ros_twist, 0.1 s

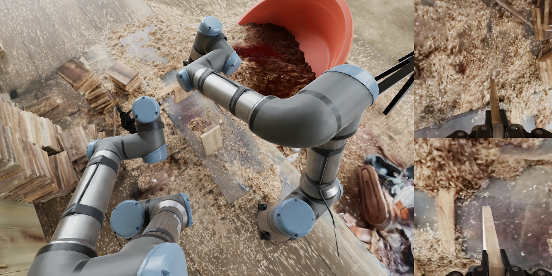R 588 90 165, 1 32 -95, -81 -55 -19, 16. L 414 246 184, 47 23 -85, 71 48 52, 12. Camera -43 -2 949, 41 1 -91, 0 -100 -2

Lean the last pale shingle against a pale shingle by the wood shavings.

right_twist: {linear: {x: 0.000, y: 0.000, z: 0.000}, angular: {x: 0.00, y: 0.00, z: 0.00}}
right_gripper: {position: 0.000}
left_twist: {linear: {x: 0.056, y: -0.030, z: -0.013}, angular: {x: -0.17, y: 0.28, z: -0.04}}
left_gripper: {position: 0.000}
